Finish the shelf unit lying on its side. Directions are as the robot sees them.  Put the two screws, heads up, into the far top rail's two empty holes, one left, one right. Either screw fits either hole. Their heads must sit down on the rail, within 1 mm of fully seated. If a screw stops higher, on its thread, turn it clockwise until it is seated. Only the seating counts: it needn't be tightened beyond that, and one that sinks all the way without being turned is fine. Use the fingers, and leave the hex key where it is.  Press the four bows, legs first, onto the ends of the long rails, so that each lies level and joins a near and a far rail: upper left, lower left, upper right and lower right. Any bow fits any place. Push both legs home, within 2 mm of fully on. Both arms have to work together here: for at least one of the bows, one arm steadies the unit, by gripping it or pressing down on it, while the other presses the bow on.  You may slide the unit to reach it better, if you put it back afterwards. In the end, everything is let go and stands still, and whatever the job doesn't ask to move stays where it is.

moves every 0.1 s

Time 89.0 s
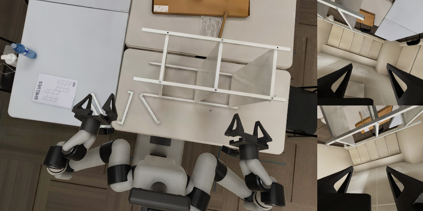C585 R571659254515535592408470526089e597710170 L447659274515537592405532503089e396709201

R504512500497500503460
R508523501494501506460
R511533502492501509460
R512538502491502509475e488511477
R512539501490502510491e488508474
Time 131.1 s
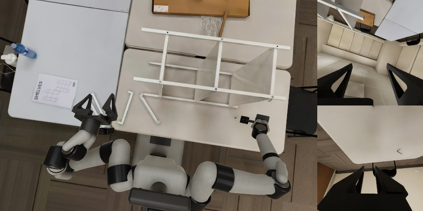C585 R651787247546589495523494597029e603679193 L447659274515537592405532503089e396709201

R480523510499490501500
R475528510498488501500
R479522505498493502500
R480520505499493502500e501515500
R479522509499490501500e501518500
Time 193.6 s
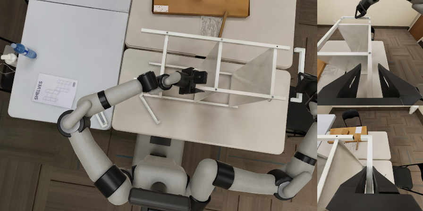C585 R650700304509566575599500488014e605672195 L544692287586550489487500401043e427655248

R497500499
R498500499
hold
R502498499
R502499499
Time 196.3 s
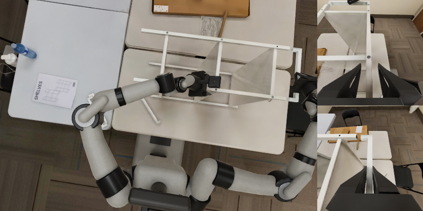C585 R647701304509566574599500488014e605672194 L553700286576564489486499401043e439654253

R502498499 L503507501501500504500
R502497500 L503504499
R502497500 L501502500500500501460
R501498500 L500501501500499500460
L499501502500499500471
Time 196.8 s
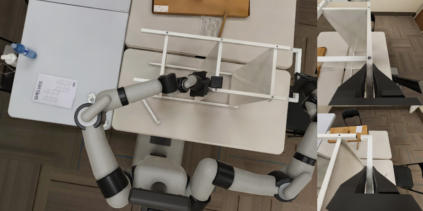C585 R647701304509566574599500488014e605672194 L554701286574566489486500401014e441654254

R501498500 L499501500500500500486
R501498500 L499501500500500500486
L499501501500499500486
hold
R501498500
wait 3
R500499499
R499499500
R497500501
R495500501
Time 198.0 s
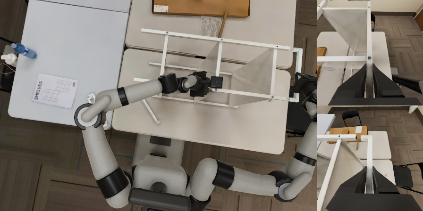C585 R647700304509566575599500487014e605671194 L554701286574567490486500401015e441654253

R493500501
R494499500
R494499501
R492498502 L500500500
R489499503501498501490 L502500497500501500490
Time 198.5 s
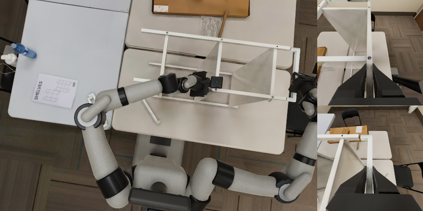C585 R645700304510566574599500487014e605671193 L554701286574567490486500401015e441654253

R487500504501497503490 L504501495499502500490
R485500505501497504490 L505501493
R483500506501497504490 L505501491499503499490
R484500505501496503490 L506501491499503499490
R485500505501494503490 L505501491
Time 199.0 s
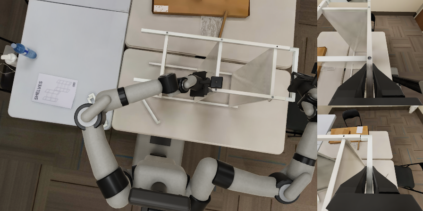C585 R644700304509566575599501487014e605670192 L554701286574567490486500401015e441654253

R485501505501495504490 L505501491
R485501505501496504490 L506501491498503500490
R488501504500498503490 L504501493499502500490
R491501502500498502490 L503501495
R493500502500499501490 L503500496
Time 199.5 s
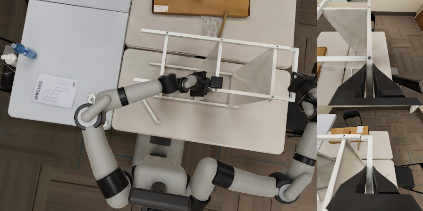C585 R644700304509566575599501488014e605671193 L554701286574567490486500401015e441654253

R493501502 L502501496
R495501501 L501501498500501500490
R498500500500499500490 L501500498
R500500499500500500490 L499500500500500500490
L500500500
R498500501
R498500501
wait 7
R499499500 L500500500500500500526
R500499499 L500500500500500500526
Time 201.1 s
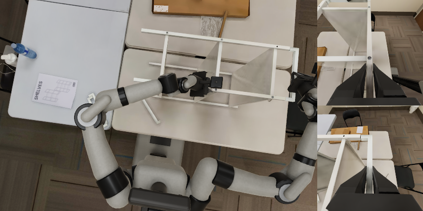C585 R644700304509566575599501487014e605670192 L554701285574567490486500401026e440653253

R499499499500500500527 L496497501500500500522
R500500499500500500527 L493492502500500500505
R500498495499500499522 L483482503
R503494490499501499505 L476475504
R503488484 L477470495505501496513
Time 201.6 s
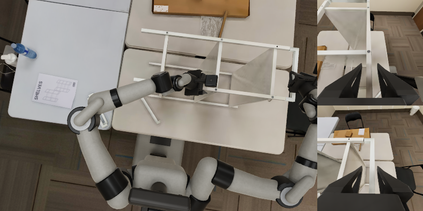C585 R642696303507564576599502489040e604666190 L547697286574567489485500401042e435651250

R503489479 L481471483509501493513
R504488477497501498500 L485473475510502492508
R505491485 L482476478510502492500e468496477
R504492494 L479479479511502493500e467498474
R501498498 L479480479512502493500
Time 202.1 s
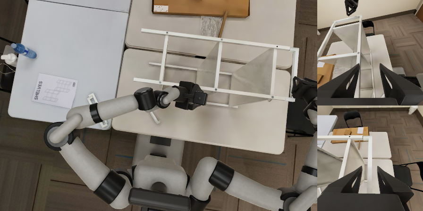C585 R643693297509566575599500488040e601655185 L538686272581559495481519404052e420647238

R501502498 L476492480512502496500
R502502498 L474502480512502500500
R502501498 L474507480511502501500
R502501498 L478513486510503503500
R502501498 L480522492508503506500
